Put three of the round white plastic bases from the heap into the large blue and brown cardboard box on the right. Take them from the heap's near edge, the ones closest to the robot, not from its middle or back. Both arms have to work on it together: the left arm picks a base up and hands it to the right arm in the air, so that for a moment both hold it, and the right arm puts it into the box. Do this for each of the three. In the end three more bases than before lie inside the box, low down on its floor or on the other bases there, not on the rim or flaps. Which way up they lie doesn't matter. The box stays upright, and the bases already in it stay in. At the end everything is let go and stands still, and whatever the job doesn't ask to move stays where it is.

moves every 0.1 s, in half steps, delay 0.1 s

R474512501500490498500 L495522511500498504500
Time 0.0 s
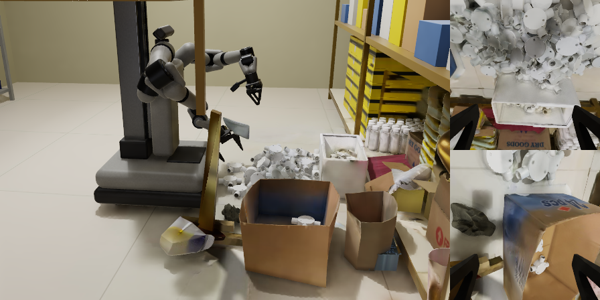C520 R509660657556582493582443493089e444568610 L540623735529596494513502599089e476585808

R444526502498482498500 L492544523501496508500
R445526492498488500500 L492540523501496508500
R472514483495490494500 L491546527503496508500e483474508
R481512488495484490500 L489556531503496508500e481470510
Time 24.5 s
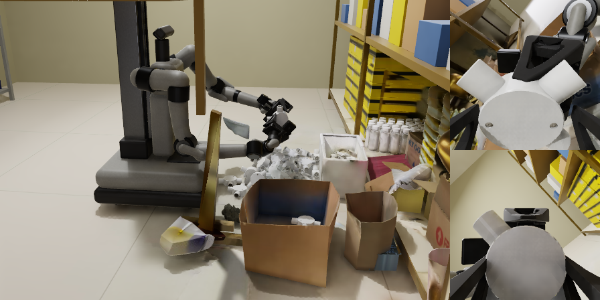C520 R562631700530448580577562512063e460649662 L561633699503515401437577510087e487614789

R500506466 L497488569
R501508474 L501492550
R503514475490506503490 L502502534506498503460
R507522469485514508490 L494510523511498507460
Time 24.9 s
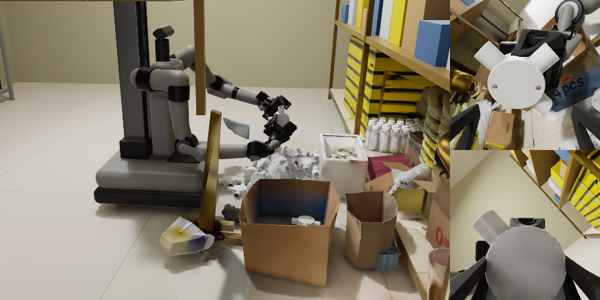C520 R562631696530447579578561512063e460649661 L561632709503516401437577510081e485611793

R514530460477522511490 L494518523517494508465
R514538464475526515490 L492524515521492510485
R516542466474528517490 L490526505523492510500
R518540466472530517490 L490530501527492509500
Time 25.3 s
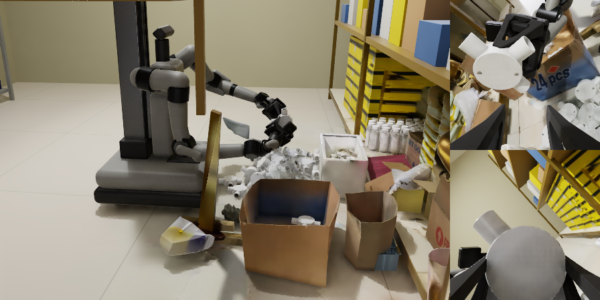C520 R566633690545458579575566493063e457651662 L559637712505527404430570516039e483607797

R517536468474530517490 L487536493527490511500
R517530468476530517490 L485538488527490511500
R518526464476530517490 L482544484529492511500
R518524464476530517490 L480546482529492509500
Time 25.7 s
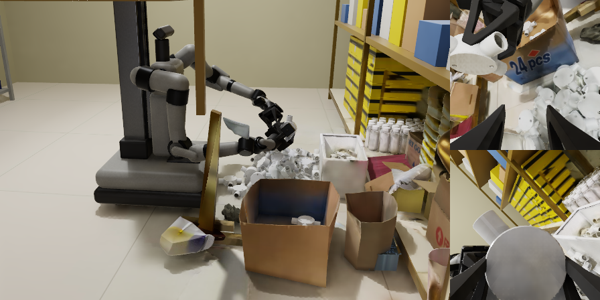C520 R569639683564478573562571466063e453653664 L555646709508546412423559524039e481602800

R518522458476532519490 L474548481529492509500
R516524458478532518490 L472550479529492509500
R515524452478530518490 L470554479529494509500
R515524448478528518490e502500502 L469552477527494509500
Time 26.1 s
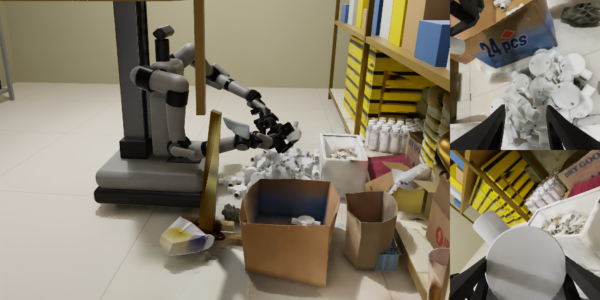C520 R573643675580497560544570444063e452653667 L549658706508565424417547531039e481600800

R508514465485518512490e502500496 L480528480515498506500
R508514463485518512490 L476530480517498506500
R511518451482522516490 L472544481525496507500
R510512459483518512490 L472536481519500508500
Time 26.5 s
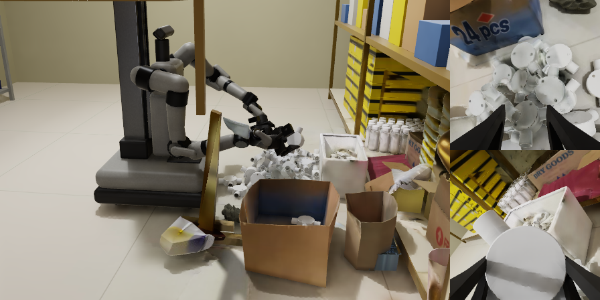C520 R575648667587512547528567431063e453653668 L545667703508576436413537533039e483601798

R510506459485518512490 L469532475517500506500
R510514447482522516490 L472542483523496506500
R509510453485518514490 L472534483517500506500
R507510449485518514490 L467532475517500506500
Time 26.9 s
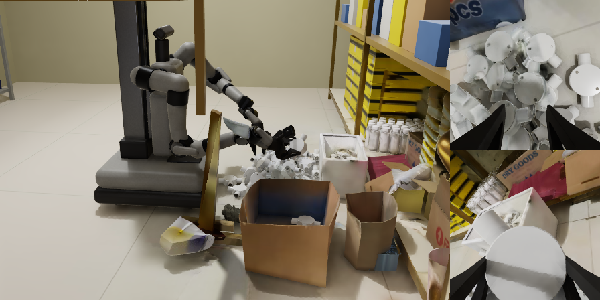C520 R577651659591525533512562422063e455652668 L538676700505585447411527536039e486603794

R508518439484522518490 L466546484525496507500
R506514447487518513490 L468538485519498508500
R503518451488518515490 L472530479517500506500
R500526440486522522490 L475542491525494505500
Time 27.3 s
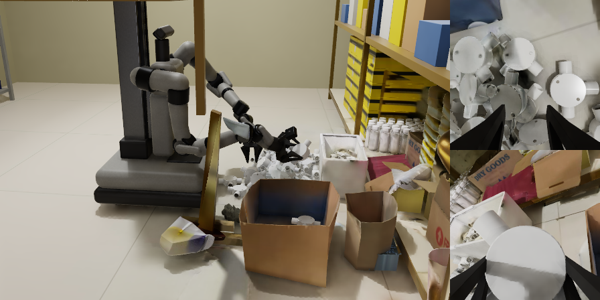C520 R577654649591536520496555417063e458651668 L531684696501591459409519538039e488607788

R500522444488518517490 L471538491519496506500
R498518448488516517490 L470528479517498504500
R494528440486518524490 L473536489523496504500
R492528443488516521490 L469536489519496504500
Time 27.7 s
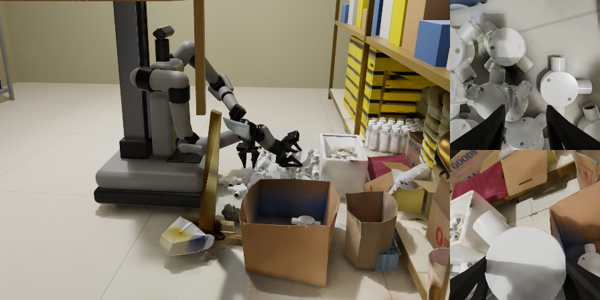C520 R577659638587549506479547414063e462649667 L527691695501596473408511537039e491610781

R490528449490514519490 L472528483514498502500
R484536445490514523490 L475532491518494502500
R482536442490514523490 L471534495519496504500
R481538450490510523490 L472528487514496502500
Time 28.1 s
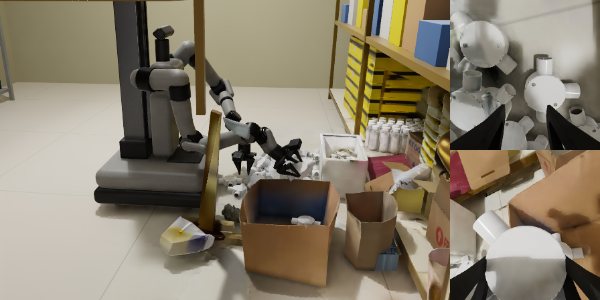C520 R574666628579561495464538415063e465647666 L521698694500599486406505535039e493613774

R477544450489510527490e522486500 L479530490514494500500
R470548447489510527490e520486502 L477532492512496503500
R472550465495508525490 L477530492510498503500
R476554484499504524490 L483528496510498501500
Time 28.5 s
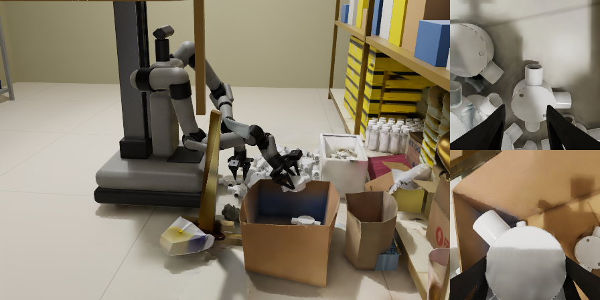C520 R569675619566574485453525416063e469645665 L517704692500600495405502532039e494617767

R474552483499502524490 L485528496508498501500
R480532480496504517490 L489518495
R480524480494502515490e510492501 L494516499
R480524482496502515490 L498516500
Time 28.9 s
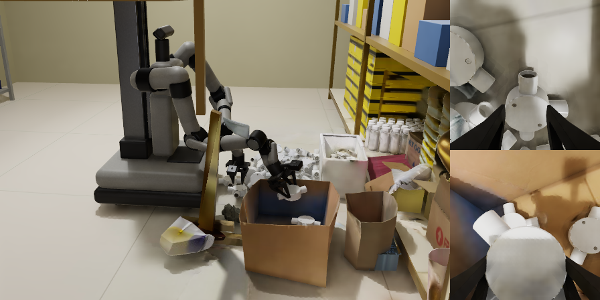C520 R565684618556582485449519416063e470643665 L515708692500600499405500531039e493619763

R483528494500500514490 L498518502
R490524503501500510490 L500512498
R492516497499500508490 L502508496
R491512495499500508490 L502508496
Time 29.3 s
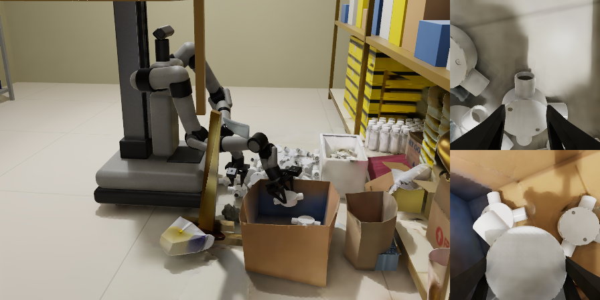C520 R562690617549586485447515416063e471643665 L514711693499600500405499531039e492621762

R491510493497502508490 L502508498
R489510491497502508490e509494509 L502508498
R489512491497502508490 L502506498
R496510500 L502506496
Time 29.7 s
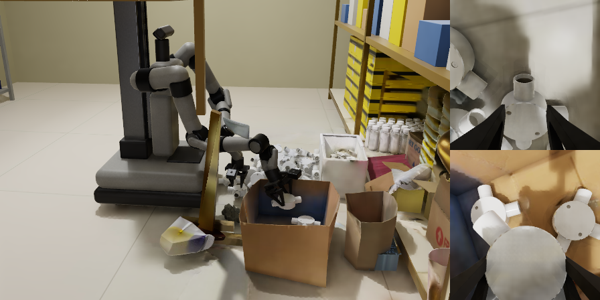C520 R560692616544588484446512417063e472642665 L514712693499600500405499531039e492621762

R500504502 L502504496
L504502498
L504500498
L504500498
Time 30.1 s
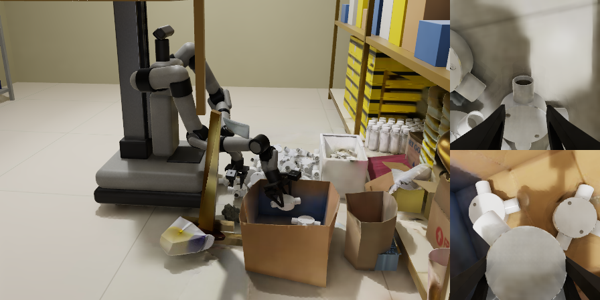C520 R560693616543589484446512417063e473642666 L514713692499600500405499531039e492622762

L504500500
hold
L504500498
L504500498
L504500498
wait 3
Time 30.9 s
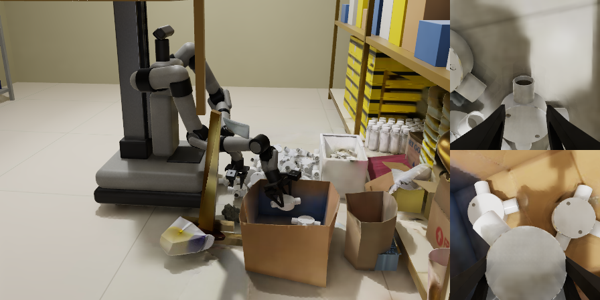C520 R559693616543589484446511417063e473641666 L514713692499600500405499531039e492622761

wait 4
R486520503501498510490 L502516498
R474540505502498518490 L502530496
R463554508503498526490 L498540498
R458552504501500528490 L496540496
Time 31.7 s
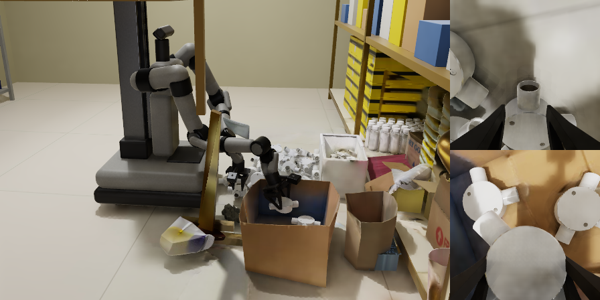C520 R557699619537592487446509416063e474641665 L515716692500600500405500531039e491624760

R460548500499500526490 L498534498
R462546500498502522490 L496528498
R475554497498502514490 L498518498
R487560491497502506490 L500512498
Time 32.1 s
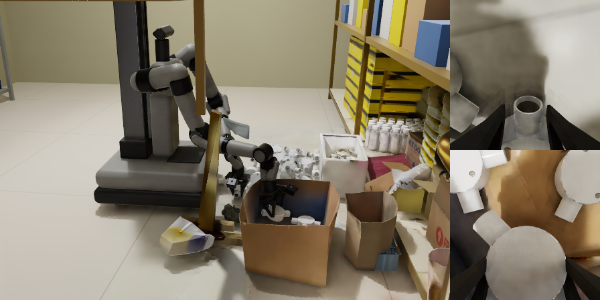C520 R550709621521597488446502416063e476639665 L515723692499600500405500531039e489627758

R497546494e514486500 L500506498
R497528486e512488501
R505508493 L500500500500500500461
R509498505 L500498500500500500461
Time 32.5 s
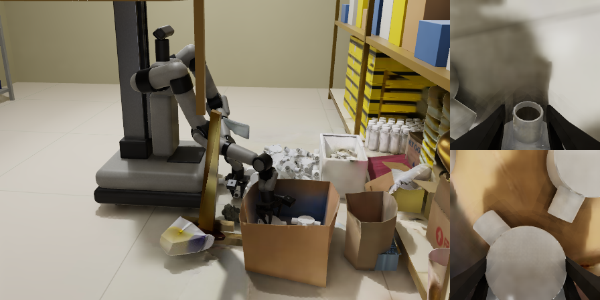C520 R548718619518597486445499417063e478636664 L515724691499600500405500531032e489627757

R506496501 L500500500500500500475
R502500504 L500500500500500500478
R502500504 L500500500500500500478
R502500504 L500500500500500500478
R502500504502500498517
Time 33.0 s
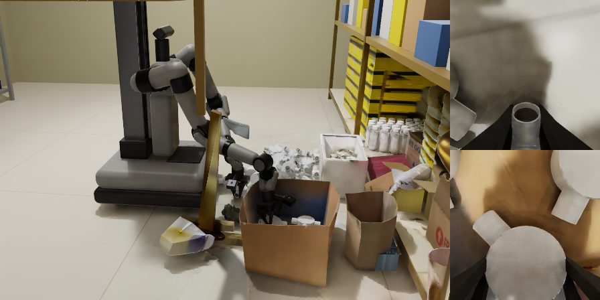C520 R548718620518597487445499417063e479636664 L515724691499600500405499531023e489628757

R502500504502500498517
R504498502502500498516
hold
hold
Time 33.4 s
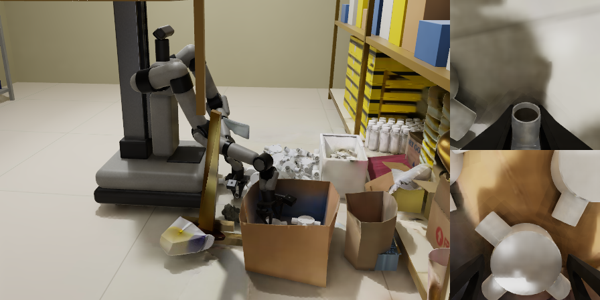C520 R549718619519597487445500417078e479636664 L515724691499600500405500531023e489628757

hold
R498502502
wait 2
R500490500 L498492500
R500478500 L498484498
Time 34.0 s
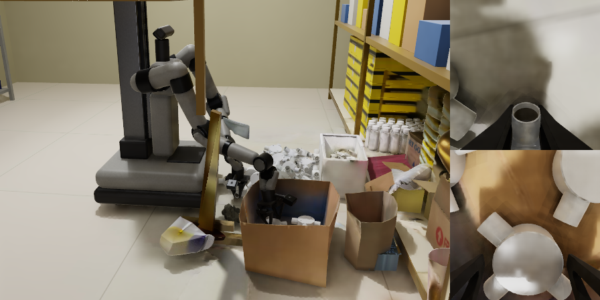C520 R549717620520597487445500417078e478636664 L515724691499600500405500531023e489627757

R500450502 L491460495
R499430506 L487440493
R513430495495496490500 L487436495
R526444483492494481500 L488442497
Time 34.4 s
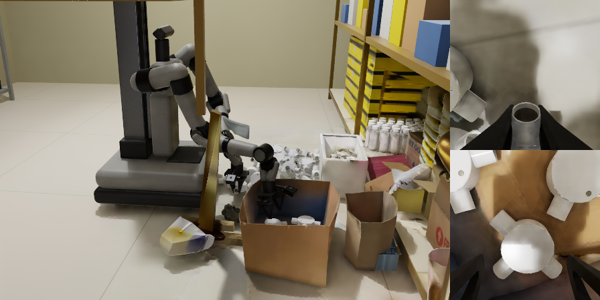C520 R550706619522597487445501416078e477638666 L514716689500600498405501531023e490625759

R528458479491494477500 L486448501
R529456471491494473500 L484448500
R531448471491492471500 L486452500
R530444477491492471500 L486456501
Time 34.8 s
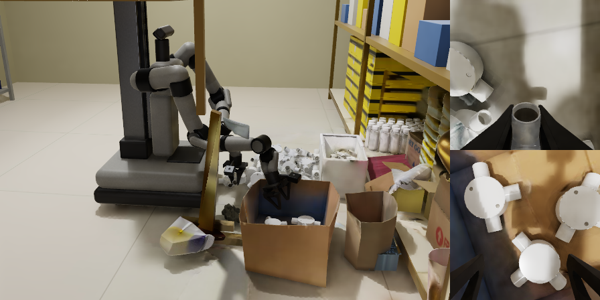C520 R559695619540590486450509414078e473641666 L512705687501600498405501531023e493620760

R525450485493492477500 L488466503
R517460492494494483500 L488478505
R511468491495496487500 L488486505
R505480491495498490500 L489492507
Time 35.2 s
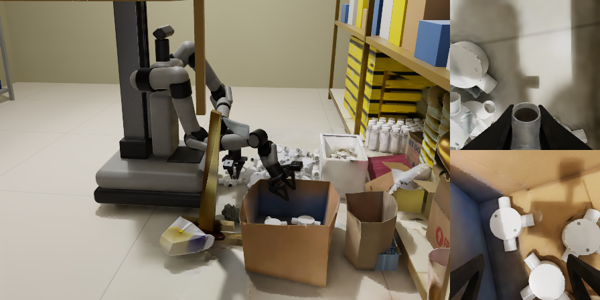C520 R565685618555582486456515411078e470644666 L511699686501600498405501531023e494617760

R501486494497498492500 L490494505
R502486496497496494500 L491494507
R504486496497496494500 L491494507
R503486494498498496500 L490494505
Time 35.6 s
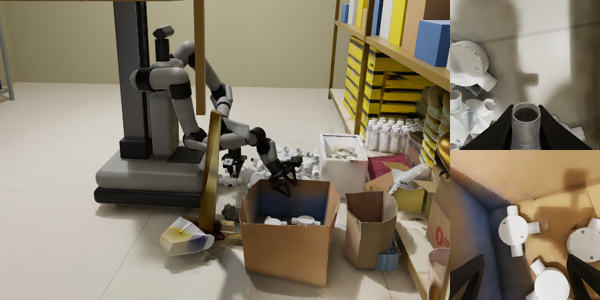C520 R566681619561579487459518411078e469645666 L511697686501600498405501531023e495617761

R501488492496498496500 L491496507
R501488494496498496500 L491496507
R499492494 L488498505
R497496490498500498500 L491500507
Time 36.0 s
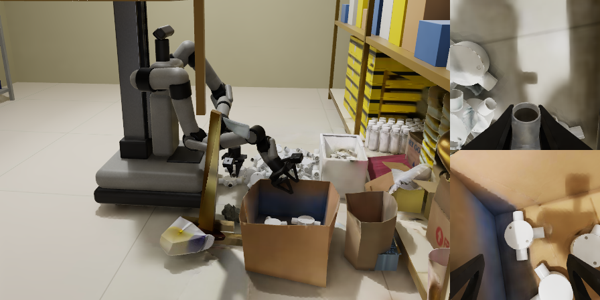C520 R568679620563577488460519410078e469645666 L511696686501600498405501531023e495616761

R497496492498498498500 L491500507
R497496490 L491498507
R495500488 L491498507
R495502488 L491500507
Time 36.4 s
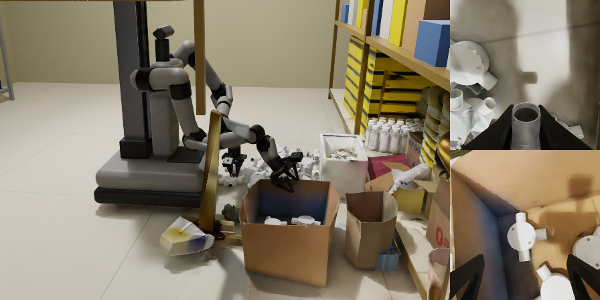C520 R568678621564576489461520410078e469645666 L511696686501600498405501531023e495616761

R495502488 L491502507
R497500490 L491502507
R497500492 L491502507
R497500492 L491502507
R497500492 L491502507
